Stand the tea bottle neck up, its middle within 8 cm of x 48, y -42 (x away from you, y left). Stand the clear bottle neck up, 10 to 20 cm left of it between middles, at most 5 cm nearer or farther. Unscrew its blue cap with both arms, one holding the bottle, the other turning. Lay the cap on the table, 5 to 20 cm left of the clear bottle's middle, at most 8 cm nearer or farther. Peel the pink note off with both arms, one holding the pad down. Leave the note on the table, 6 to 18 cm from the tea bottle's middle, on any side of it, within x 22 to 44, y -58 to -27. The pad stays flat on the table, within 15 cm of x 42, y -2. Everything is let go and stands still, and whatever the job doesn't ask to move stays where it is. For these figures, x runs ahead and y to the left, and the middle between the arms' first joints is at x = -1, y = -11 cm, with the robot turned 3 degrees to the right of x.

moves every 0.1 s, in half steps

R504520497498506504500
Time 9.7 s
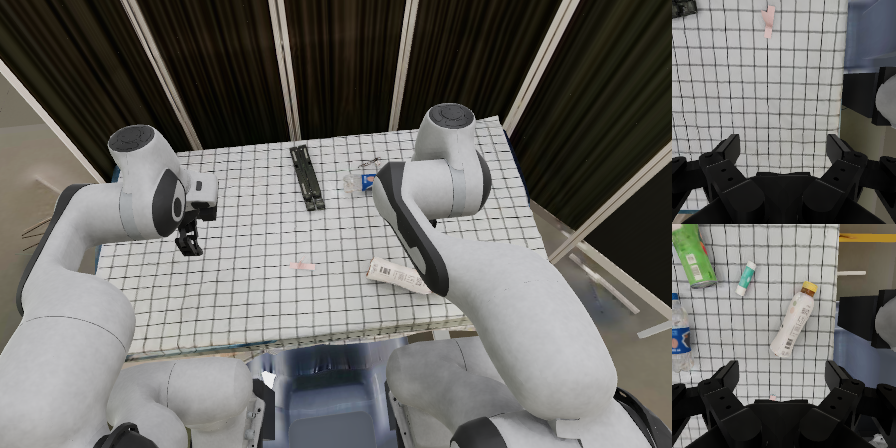C560 R539700366499600501508501400085e551616247 L415700356500600501508501400085e426616237

R509540493497512510500
R513568490494518515500
R518590488493524521500
R518604486493526523500
R518608486493528523500
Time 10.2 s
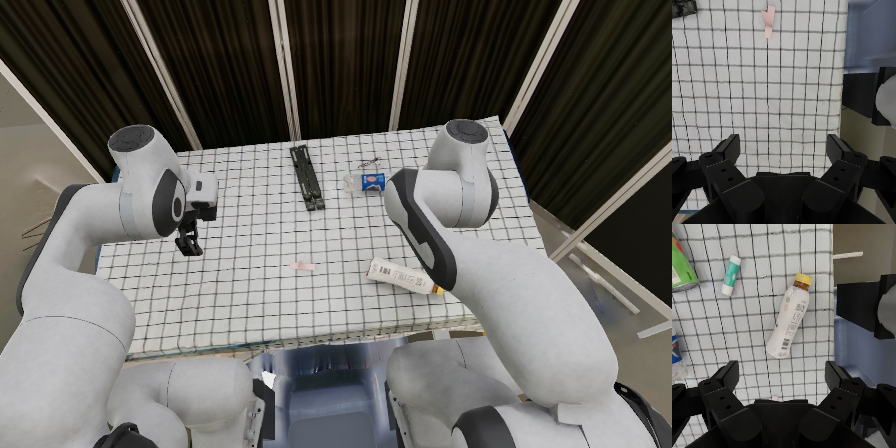C560 R542711363491600498497498400085e551615249 L415700356500600501508501400085e426616237

R516608488493526521500
R516608488493526521500
R515608490493524521500
R515608490493522521500
R515606490496520520500
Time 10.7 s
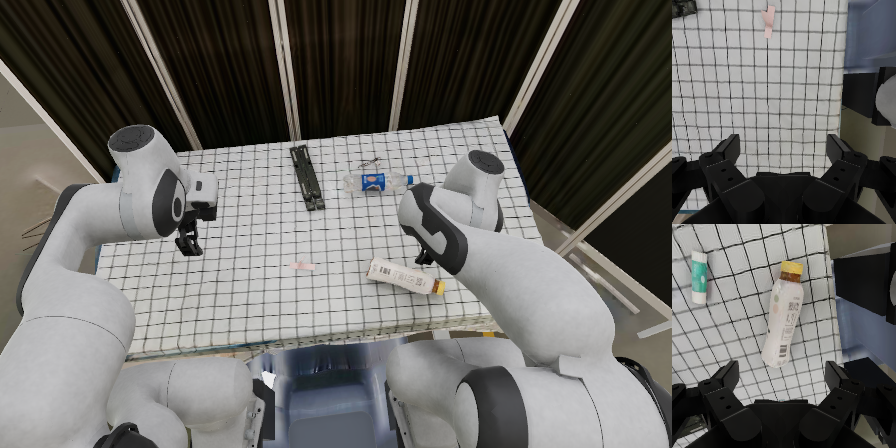C560 R544729361478597497482493402085e553612257 L415700356500600501508501400085e426616237

R515602492496518518500
R513594492496516516500
R511588493496514514500
R509578495497510512500
R506572497497508510500
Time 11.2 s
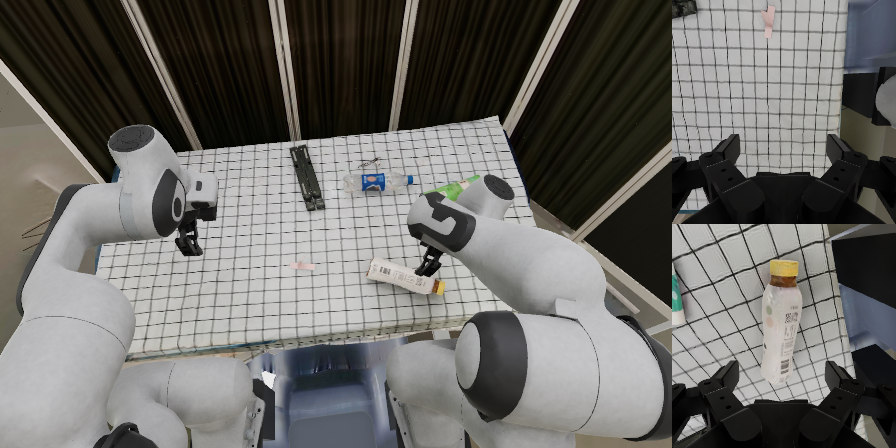C560 R547743359469595497473488404085e554610269 L415700356500600501508501400085e426616237

R504564497497508508500
R504560498497506506500
R502546498
R502540498500502502500
R504536498500502502500
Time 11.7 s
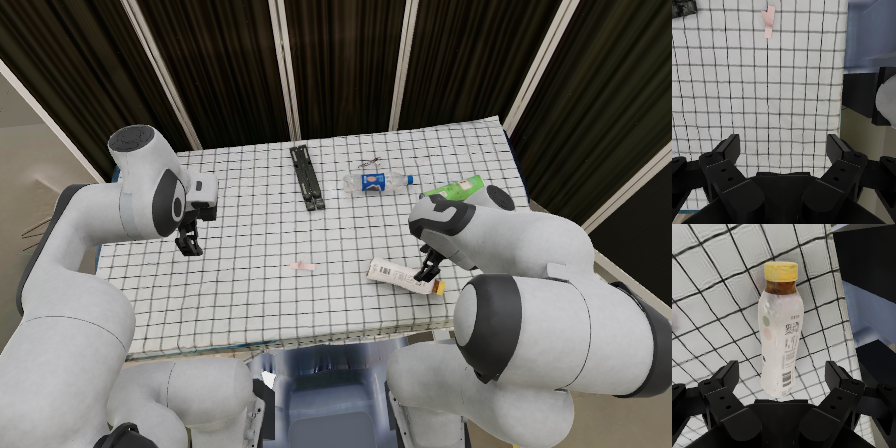C560 R547750359465594497470486406085e555609279 L415700356500600501508501400085e426616237

R504530500
R504530498500502502500
R504530500500502502500
R504528500
R504528500500502502500
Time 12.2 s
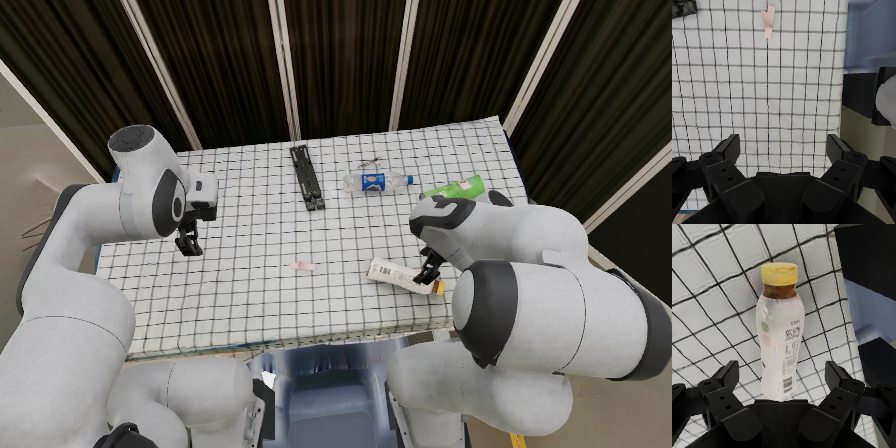C560 R548753358464593497468485406085e555609283 L415700356500600501508501400085e426616237

R504528500
R504524502
R504518502
R503514504
R503512504
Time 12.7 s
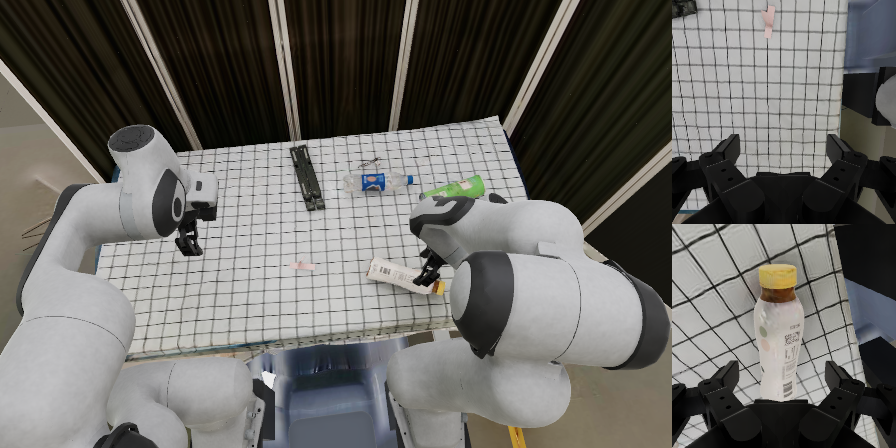C560 R548755358463593497468484407085e555609285 L415700356500600501508501400085e426616237

R503510504
R503510504
R503510504
R503512504
R503512504
R504510502
R504508502
R502508502
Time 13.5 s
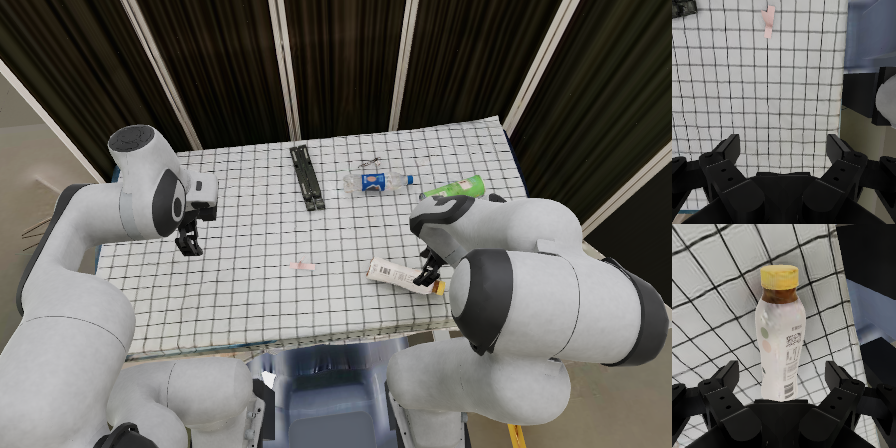C560 R548756358463593497468484407085e555609286 L415700356500600501508501400085e426616237

R502506502
R502506502
R502506502
R502506502
R502506502
R502506502
R502506502
R502504502
hold
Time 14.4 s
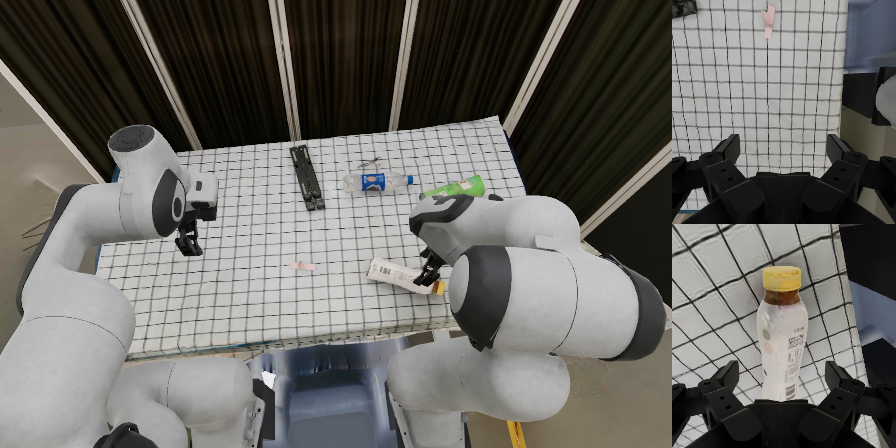C560 R548757358463593497468485407085e555609287 L415700356500600501508501400085e426616237

hold
hold
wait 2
R492514499
R486530500500502502500
R478552499
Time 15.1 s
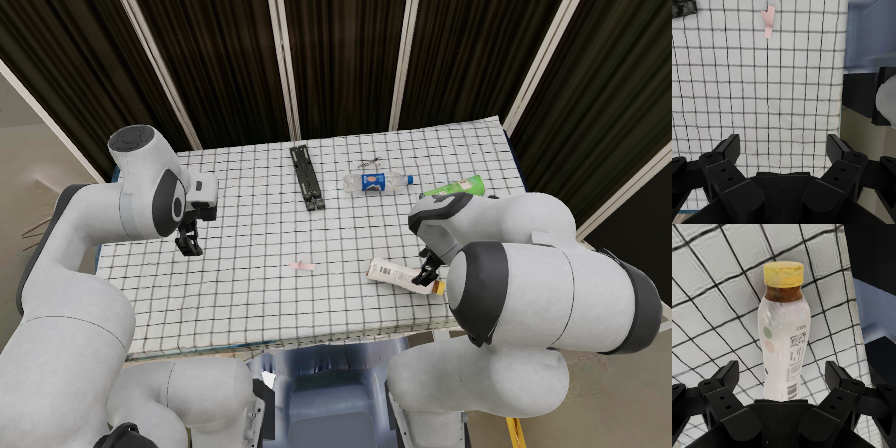C560 R547758359462593499467485407085e554609290 L415700356500600501508501400085e426616237

R474568495
R474578495
R476582497
R480574502497498496500
R481564504
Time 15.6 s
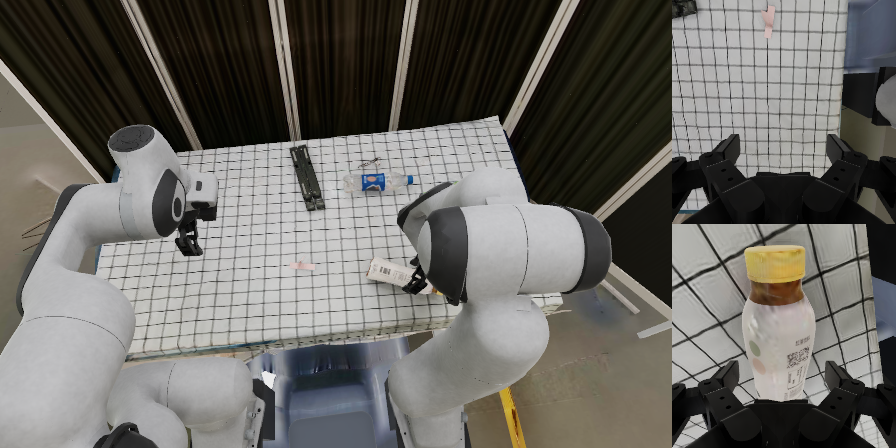C560 R542770358462592499466485407085e548612306 L415700356500600501508501400085e426616237

R487544505
R491526505
R493512505498498500460
R493504505500500500460
R491500505500500500460
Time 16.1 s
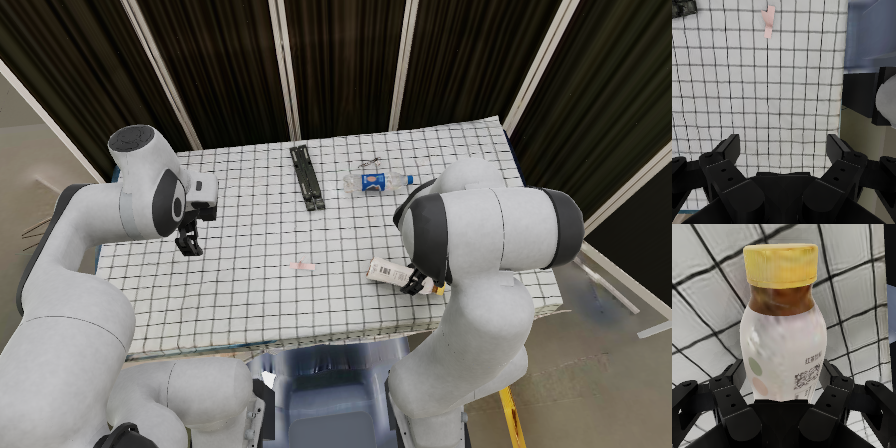C560 R542775358463593498466484407068e544614313 L415700356500600501508501400085e426616237

R490500503500500500460
R490500501500500500460
R490498503500500502460
R490498503500500502460
R490498503500500502460
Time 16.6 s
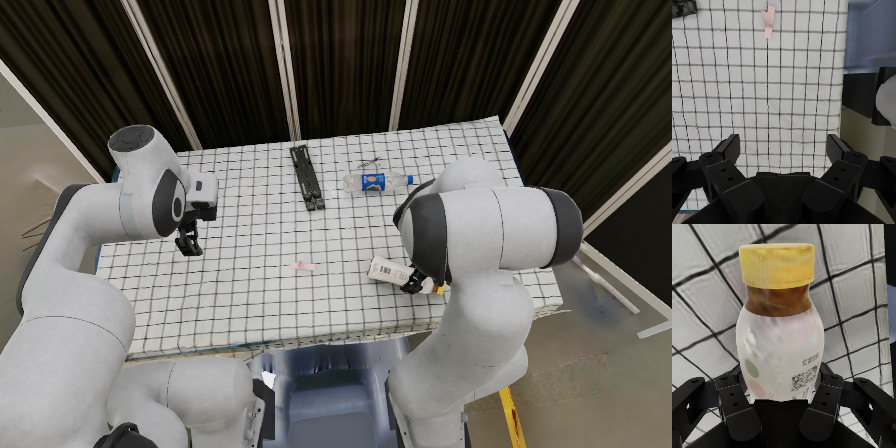C560 R542775358463593498466484407057e544614312 L415700356500600501508501400085e426616237

R490498503
R490498503
R490476503
R490456503
R491416505500498498490
R491378507
R494362519506496487490
R493362525511494477490
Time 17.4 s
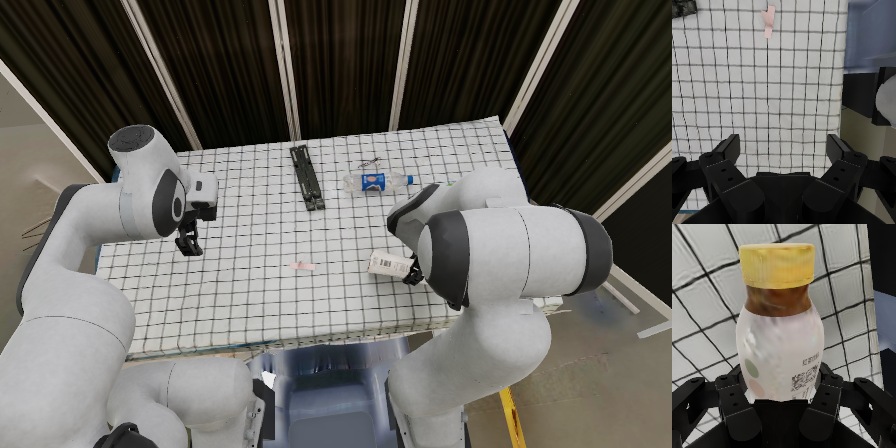C560 R543765362471596494470485406057e548611302 L415700356500600501508501400085e426616237

R493382527510492469490
R493406527509490463490
R499424526505488456490
R507436529504488454490
R514438536502488452490
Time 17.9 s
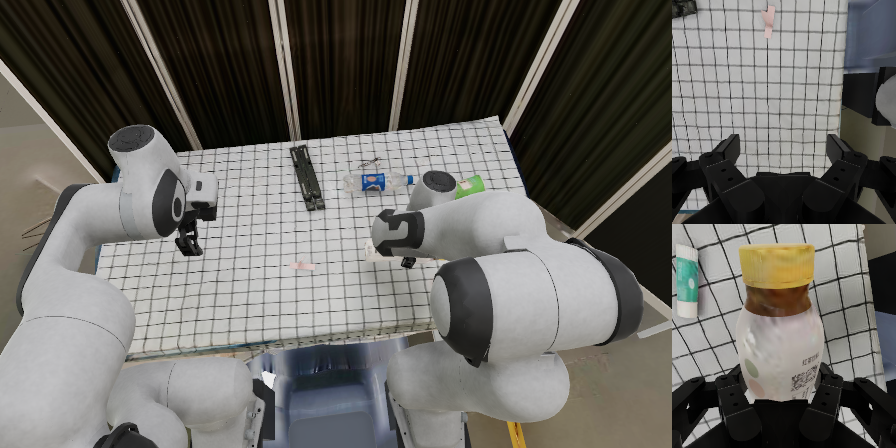C560 R540752368495600497479496402057e549608287 L415700356500600501508501400085e426616237

R519438543502488450490
R524436547504488448490
R528434552505488446490
R530438554505488444490
R531440556505488442490
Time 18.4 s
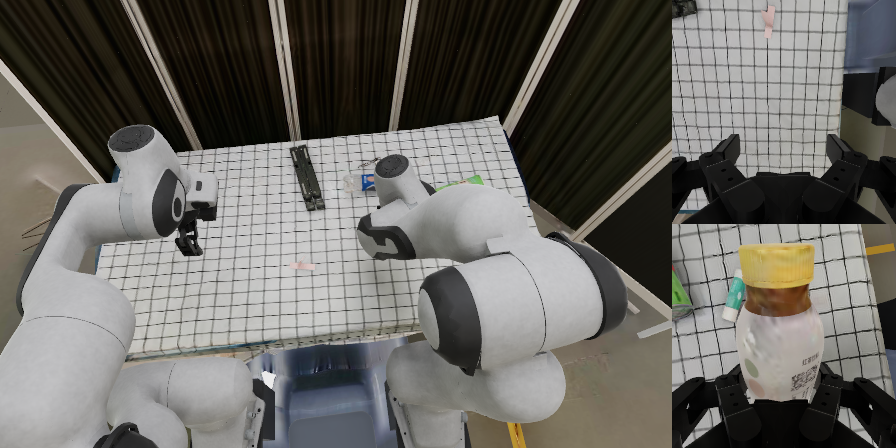C560 R540744376525597500492502400057e545609288 L415700356500600501508501400085e426616237

R531448558507488442490
R531452560507488442490
R531458562507488442490
R532460566507488442490
R532462568509488443490
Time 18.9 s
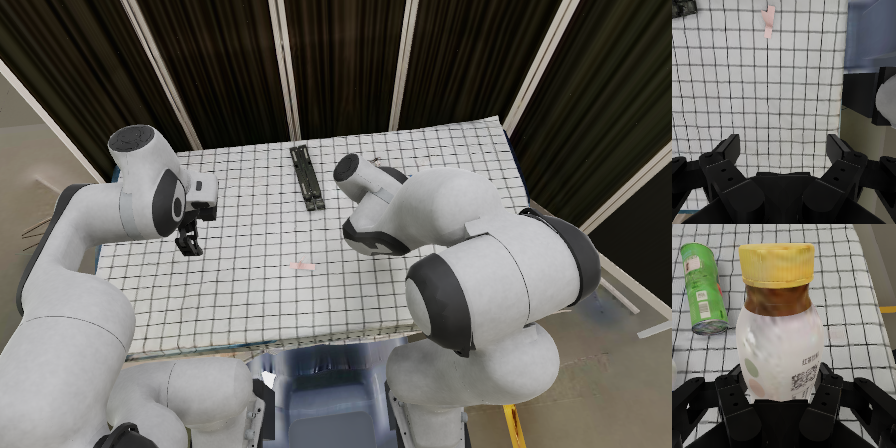C560 R541739384553585506506504400057e542610295 L415700356500600501508501400085e426616237

R530464570511488443490
R530466570511488441490
R526466572513486441490
R523466573513486441490
R521466575515486441490
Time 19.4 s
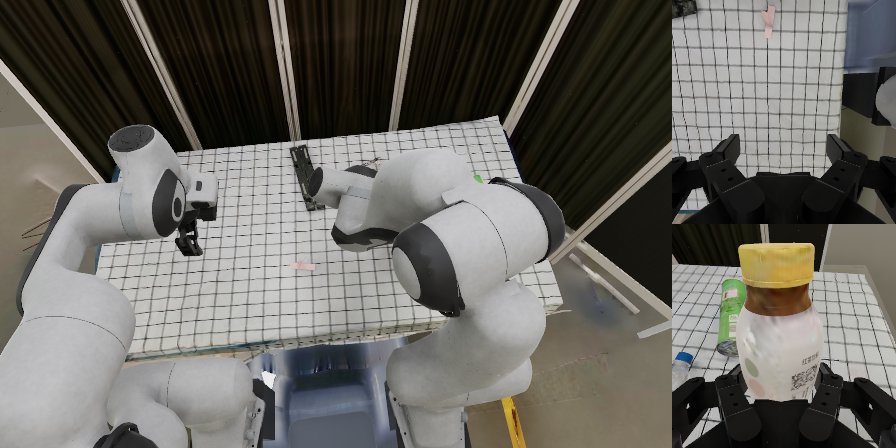C560 R543738393574565515519501402057e539614309 L415700356500600501508501400085e426616237

R521464573515486441490
R521464573515486443490
R518474565516488452490
R517484556517490460490
R519490547516494470490
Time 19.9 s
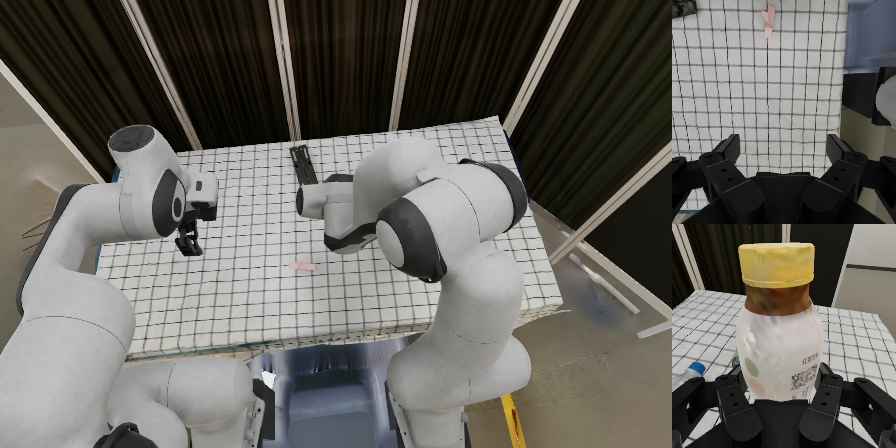C560 R544741400586545523528496404057e534620322 L415700356500600501508501400085e426616237

R519492541515496476490
R520480535517498480490
R520474533516500482490
R520470531516500484490
R521466529516500486490
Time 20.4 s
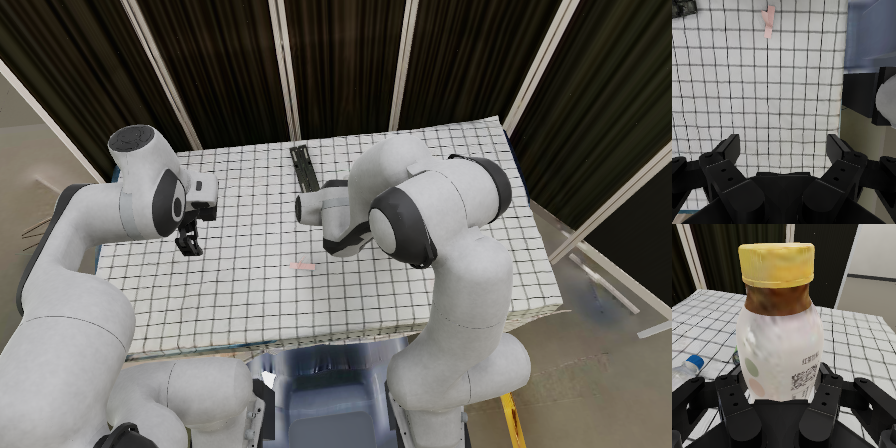C560 R543747401588542524529494404057e533625329 L415700356500600501508501400085e426616237

R521466529518500486490
R521468527518500486490
R521464527518498486490
R521466527516498486490
R521466527516498486490
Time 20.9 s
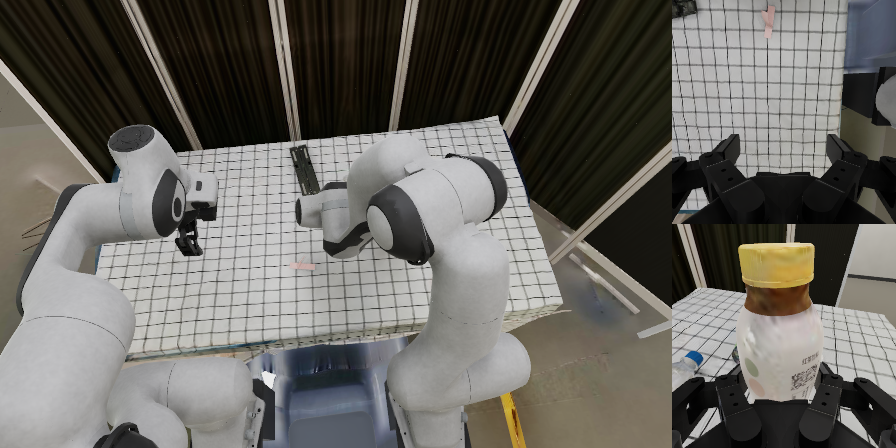C560 R543749401588541525529494405057e532626331 L415700356500600501508501400085e426616237

R521462527516500488490
R521458529518500488490
R521454529518500488490
R521454527518500488490
R523454527516500488490
R521454525516500488490
R521454525516498488490
R521454525516498488490
R530456534520498484490
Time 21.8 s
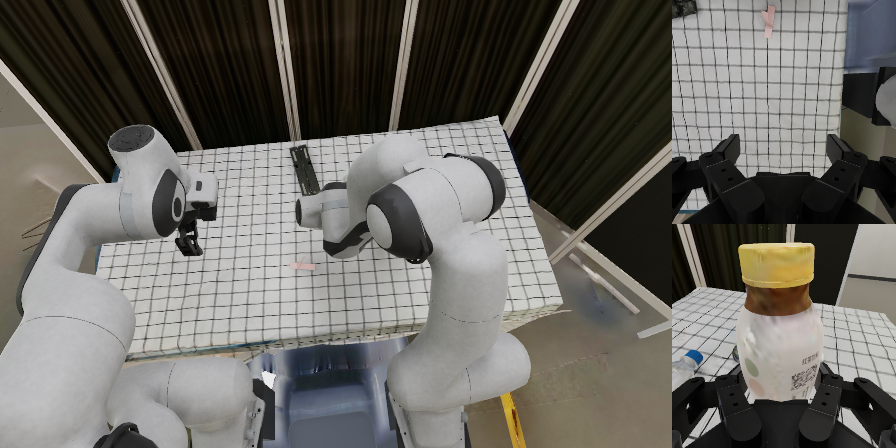C560 R543750402588541525529495404057e532627332 L415700356500600501508501400085e426616237

R539456545524500483490
R541468545524500483490
R539478543522500483490
R530490538520500484490
R524504531518500488490
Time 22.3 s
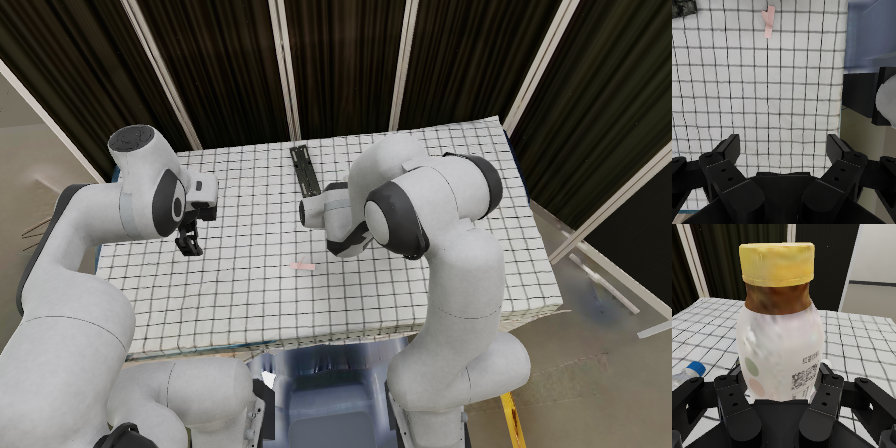C560 R547750405590536526529498404057e531629334 L415700356500600501508501400085e426616237

R519514526515498490490
R517524526515498492490
R519524526515498494490
R517522526513500495490
R517522526512500497529
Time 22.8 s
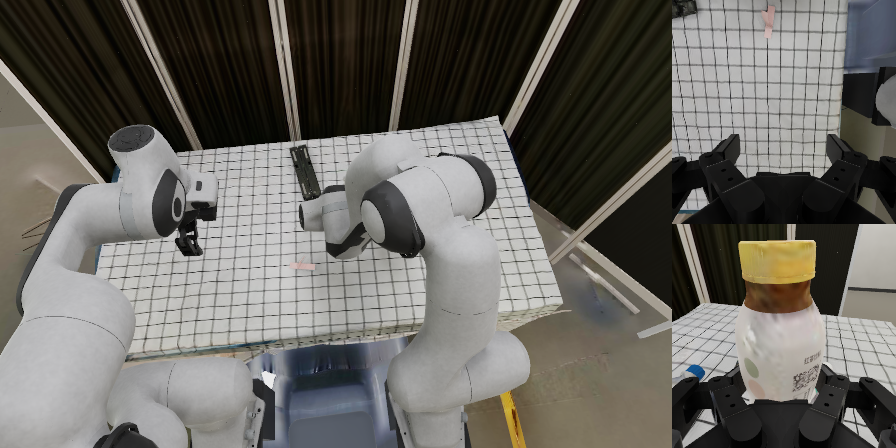C560 R547750405591532527529498404056e530631335 L415700356500600501508501400085e426616237

R517522526512498499529
R515522524512498499529
R517512524512498499521
R515498526512498497513
R515488528512498497500
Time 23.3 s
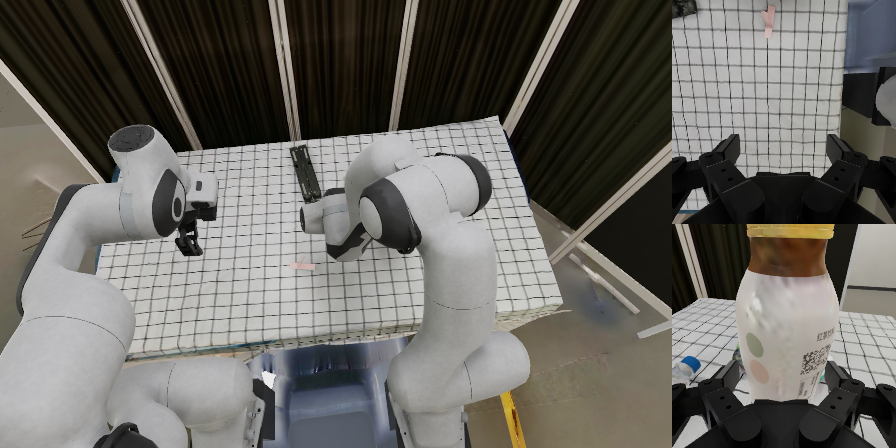C560 R547755405591533526528498404085e530633338 L415700356500600501508501400085e426616237

R497476522512498497500
R480466516512498497500
R457454507512498497500
R438444497510498499500
R432436496509502505500
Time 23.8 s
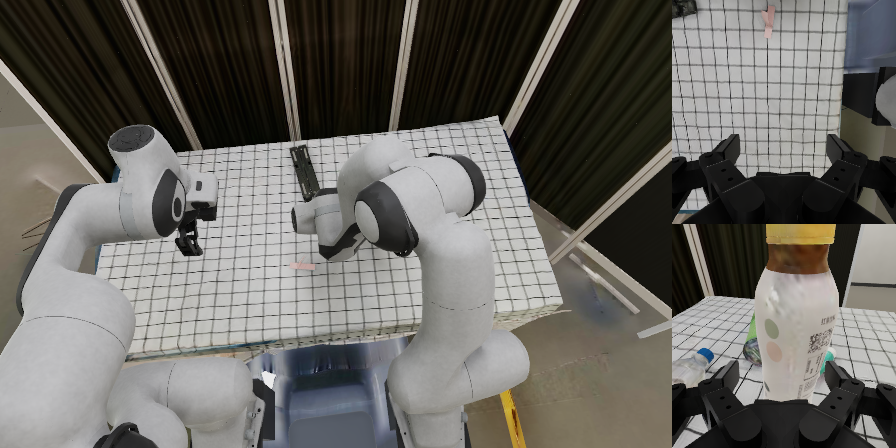C560 R539754405590535528530500405085e528633337 L415700356500600501508501400085e426616237

R431430502506504513500
R449436520503506525500
R465444536500506534500
R478456548497506544500
R486464553496508550500
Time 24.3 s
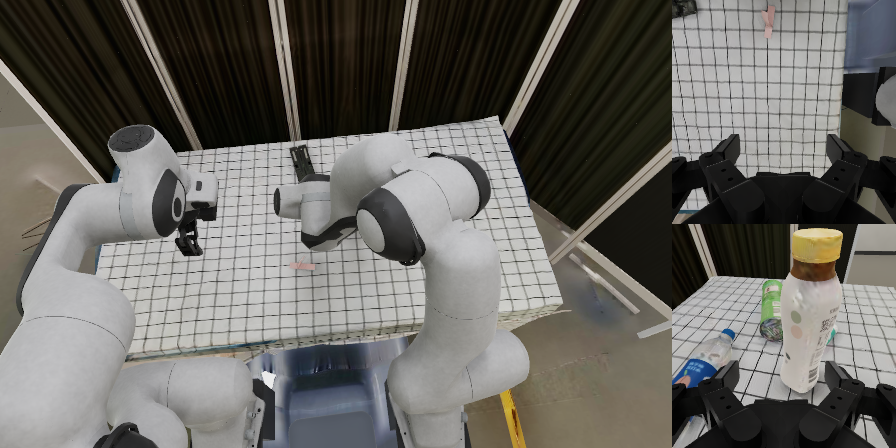C560 R526750407582552525527503404085e529628332 L415700356500600501508501400085e426616237

R488468553494508552500
R486470551494508552500
R486472551494508552500
R488474549496506550500
R494478550496506550500
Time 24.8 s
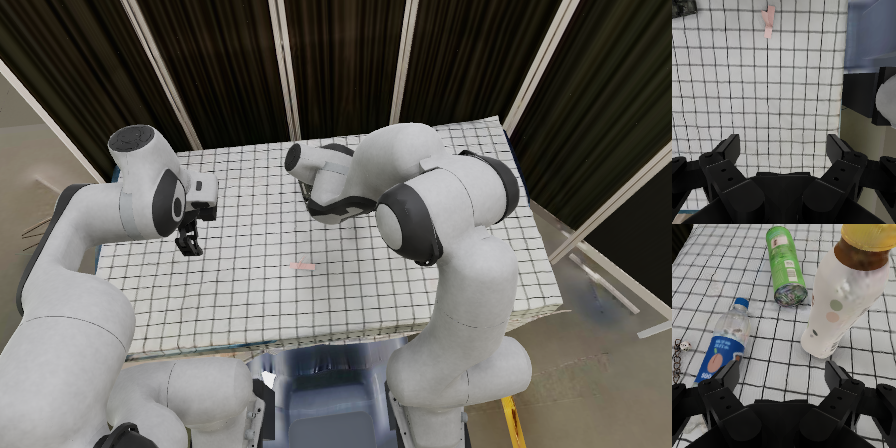C560 R519749416559579517521505402085e536624329 L415700356500600501508501400085e426616237

R500482548494506550500
R506486547494508550500
R512490550494508550500
R520494551494506550500
R524498551492506549500
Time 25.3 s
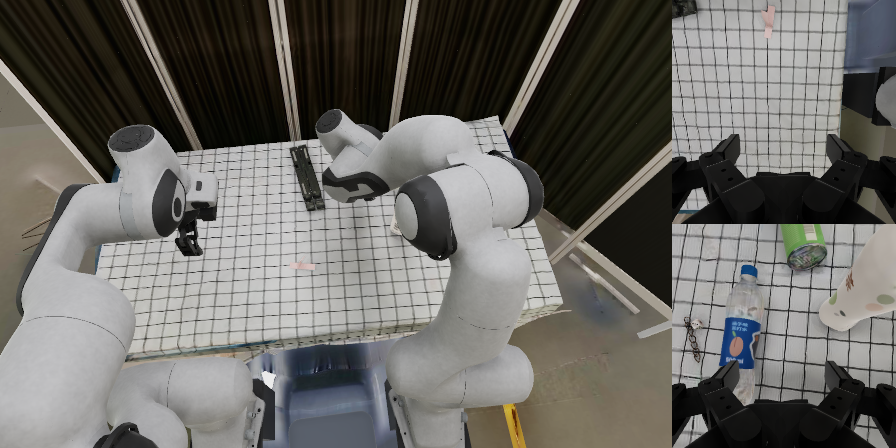C560 R517749424530595510515505401085e544624330 L415700356500600501508501400085e426616237

R530506552492506549500
R531514556492506549500
R533522556492506549500
R535526557492504547500
R536524553493504543500
